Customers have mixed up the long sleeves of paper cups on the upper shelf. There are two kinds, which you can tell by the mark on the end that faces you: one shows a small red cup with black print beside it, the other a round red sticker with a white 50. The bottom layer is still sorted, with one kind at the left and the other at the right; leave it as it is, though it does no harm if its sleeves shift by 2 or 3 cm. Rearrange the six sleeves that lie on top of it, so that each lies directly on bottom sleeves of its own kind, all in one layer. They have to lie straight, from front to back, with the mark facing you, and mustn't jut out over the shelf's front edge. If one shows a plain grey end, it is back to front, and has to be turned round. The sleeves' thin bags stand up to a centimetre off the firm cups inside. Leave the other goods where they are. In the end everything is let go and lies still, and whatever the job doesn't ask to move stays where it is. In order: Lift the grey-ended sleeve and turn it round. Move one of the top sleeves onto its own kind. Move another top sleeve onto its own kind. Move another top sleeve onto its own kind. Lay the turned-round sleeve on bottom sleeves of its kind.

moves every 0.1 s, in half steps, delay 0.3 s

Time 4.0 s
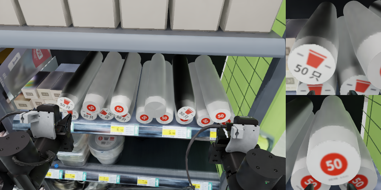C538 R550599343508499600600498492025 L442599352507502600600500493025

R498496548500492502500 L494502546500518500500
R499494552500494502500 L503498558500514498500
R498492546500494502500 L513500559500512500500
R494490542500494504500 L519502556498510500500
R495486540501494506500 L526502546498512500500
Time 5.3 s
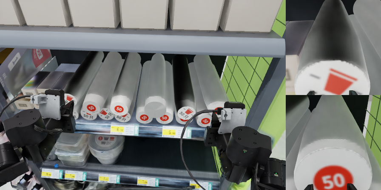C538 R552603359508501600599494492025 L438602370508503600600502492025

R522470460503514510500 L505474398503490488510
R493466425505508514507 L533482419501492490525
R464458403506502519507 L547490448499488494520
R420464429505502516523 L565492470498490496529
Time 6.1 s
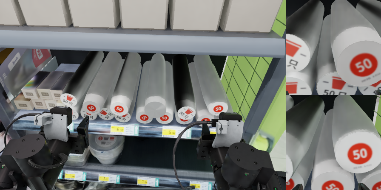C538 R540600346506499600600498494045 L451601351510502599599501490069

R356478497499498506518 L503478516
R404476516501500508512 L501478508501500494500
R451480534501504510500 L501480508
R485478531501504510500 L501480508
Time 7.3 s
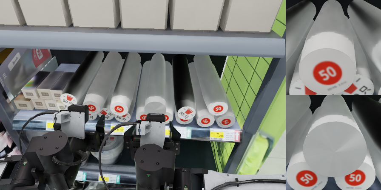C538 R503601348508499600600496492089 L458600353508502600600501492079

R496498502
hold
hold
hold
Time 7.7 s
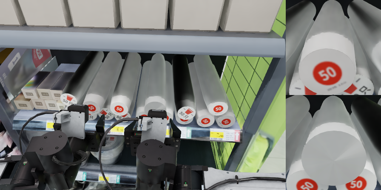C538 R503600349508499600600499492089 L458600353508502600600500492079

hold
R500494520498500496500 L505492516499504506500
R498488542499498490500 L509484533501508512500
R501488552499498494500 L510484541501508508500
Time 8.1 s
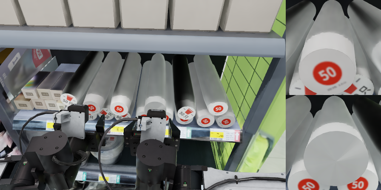C538 R503600349507499600600498493089 L458600353508502600600501492079

R502494550499498494500 L513490539501508508500
R496500546499496494500 L518496542501510506500
R494502548500494496500 L520496546502512504500
R497504558500494496495 L519496556502510500500
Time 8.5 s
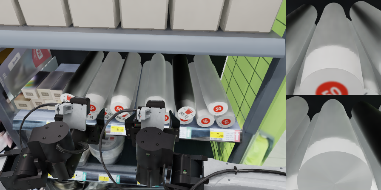C538 R504597357508499600599494492089 L458598359508502600600505492079

R500504568500496498495 L518494564502510498500
R504502567500498498493 L513496563500504500496
R507502561500500500500 L507498557500502502500
R503502536498498498494 L505496535502502500495
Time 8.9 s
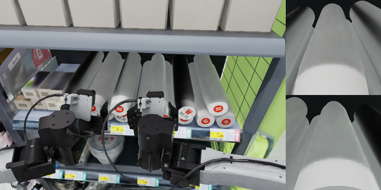C538 R505598367508499600599493492085 L459598369508503600599507492079

R499502516 L505496516
R494502501500498500494 L506494505
R494502499500498502495 L504496504
R496502500500498500493 L504496504
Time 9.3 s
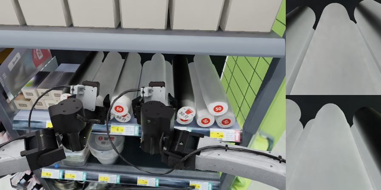C538 R506598375509499600599492491078 L459599376508504600599508492074

R498502502500500500495 L502496504
R500500500500500500460 L502496504500502498460
R500500500500500500461 L502494502500502498460
R500502500500500500479 L502496502500500498470
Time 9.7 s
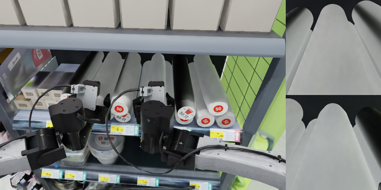C538 R506598375508499600599492492070 L460599377508504600599508491074

R500500500500500500480 L500496500502500498470
R500502500500500500480 L500496500500500498470
R500474500502500504490 L500472500503500494490
R500446500503500508490 L498446500503500490490
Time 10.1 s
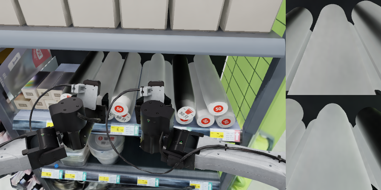C538 R506598375508499600599492492051 L460599377508504600599508491061

R501410486505500512490 L497410490505500486490
R506380472509500517490 L492386481508500481490
R510382457511500517490 L491392469510500483490
R507402444509502511490 L491412463507498487490
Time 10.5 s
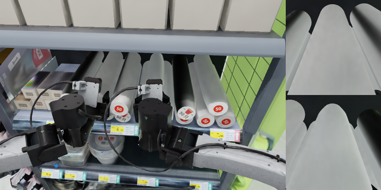C538 R504594376508500600599491492051 L461593378509504600599508491061

R502446454 L494454471503498494490
R505470470 L493478483
R509484487 L493494491
R509486491 L495496493
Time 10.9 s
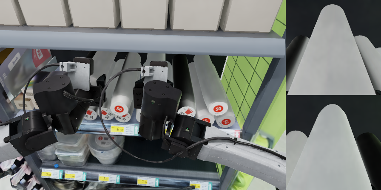C538 R504579370507495600600499493050 L460578374511499599599501489061

R509484491 L497494492
R509482489 L497494492
R509484491 L495492493
R505486490 L494494495
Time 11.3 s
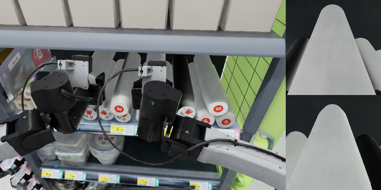C538 R504579370508496600600497492050 L460578374510499600600501490061

R505490492 L496496498
R505490494 L498498498
R504492498
R504492498
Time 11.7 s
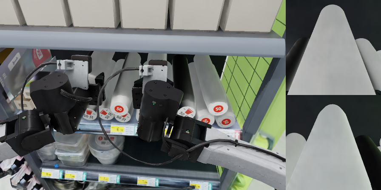C538 R505578369509495599600498491050 L460577373509499600600501491061

R504492498
R504494498
R504494498
R504494498
R504494498
R504494498
R504496498
R504496498
R504496498
R504496498
R502496500
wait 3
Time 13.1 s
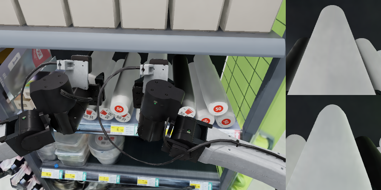C538 R505577368509495599600499491050 L460577373509499600600501491061

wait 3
R522500496500494500490 L518496500500496498490
R545498492502490504490 L534494497502492496490
R596498482502486502490 L585496495502492498490
R632498478500484504490 L627512497497494506490
R659502478500484502490 L661526498495496514490
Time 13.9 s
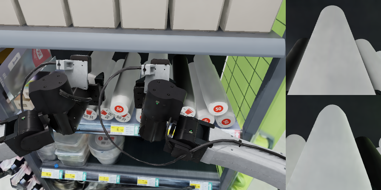C538 R508577367507495600600497493050 L461575372508497600600497492061

R666504480500484504490 L671530497495498514490
R656516482498486500490 L667526497497498506490
R640526482498484498490 L659522498498500496490
R603532491496490496490 L609548514
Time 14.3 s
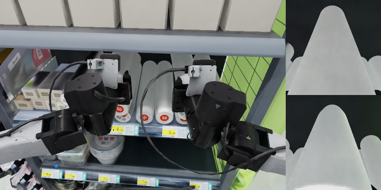C538 R536573361499494600600500501050 L485576370508498600600499492061

R574534499496494496490 L564576528498500500490
R523536510495494493490 L530588543496500504490
R490544517493494491490 L520598550495500508490
R472544520493496491490 L517598560495500510490
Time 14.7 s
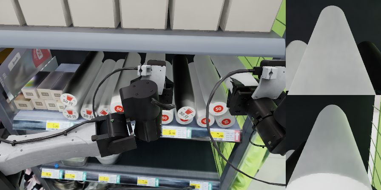C538 R562570356497492600600503503050 L506580370509497600599497490061

R472544520491498489490 L517592558493500509490
R478538518493500491490 L520584544493502509490
R478536518493500491490 L521580530493502509490
R482532517495500493490 L520570520495504510490
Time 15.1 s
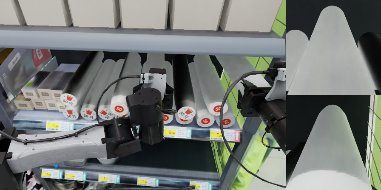C538 R564571356494492600600502506050 L505588376507498600600497493061

R487522513496500496490 L519560518495504510490
R495510508 L517550518495502508490
L515546517495502508490
L515546517497502508490
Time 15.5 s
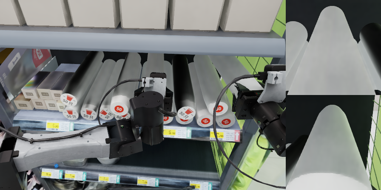C538 R561576358494496600600498506050 L506593378507499600600498493061

L515544517497502508490
L513542515497500508490
L509528511497500506490
L504510504
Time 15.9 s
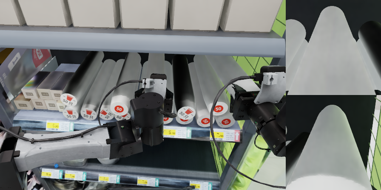C538 R561576358494496600600498506050 L506595379508500600600499492061

hold
hold
L500500500500500500522
L500500500500500500522
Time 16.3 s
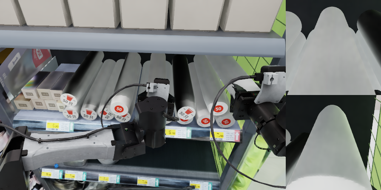C538 R561576358494495600600499506050 L508598380508501600600502492061

L500500500500500500518
hold
hold
hold
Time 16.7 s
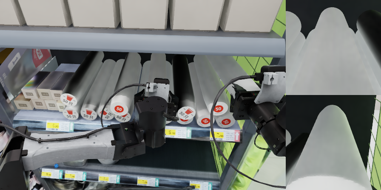C538 R561576358494495600600499506050 L508598380508501600600501492081

L492500479500496500500
L486498457500492500500
L480498428498492500500
L478496404498494502500
L470488383498492500500
L459480372500490498500
L501482380500492496500
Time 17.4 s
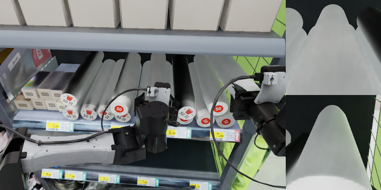C538 R561576358494495600600499506050 L508600373508502600600502492082

L546490390498496496500
L596498418498498498506
L628512437498500498506
L596518478500496500500
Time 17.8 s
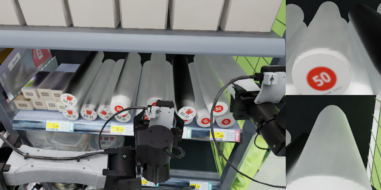C538 R561576358494495600600499506050 L511598353509502600600501491082

L553512509
L515494511
L499482506
L496486504
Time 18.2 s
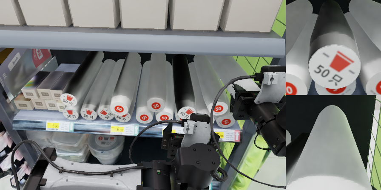C538 R561576358494495600600499506050 L528602347510502599599502490087

L498494500
L498496500
L498496500
hold
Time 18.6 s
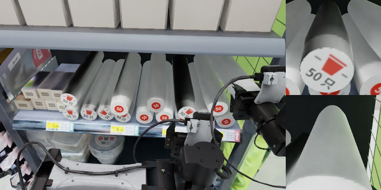C538 R561576358494495600600499506050 L529601348510502600600500490087

hold
hold
hold
hold
hold
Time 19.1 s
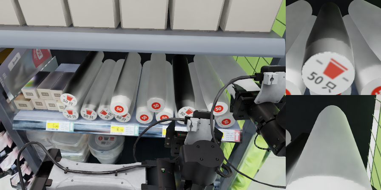C538 R561576358494495600600499506050 L529600348509502600600500491087

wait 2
L502494520
L504492541500502502500
L504492551
L508496551
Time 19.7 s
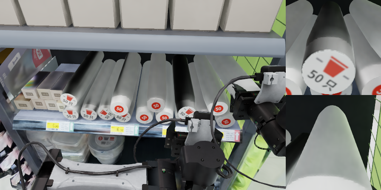C538 R561576358494495600600499506050 L529600348508502600600500492087

L514500547500506498500
L520502548500510498500
L519504558500510500496
L518502566500508500500
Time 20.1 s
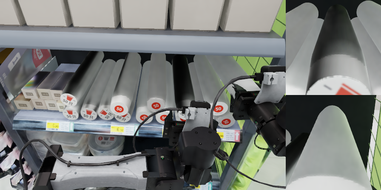C538 R561576358494495600600499506050 L528598357505502600600501495087

L514500566500506500495
L511502561500504500500
L511504537500506500494
L511502517500508500495
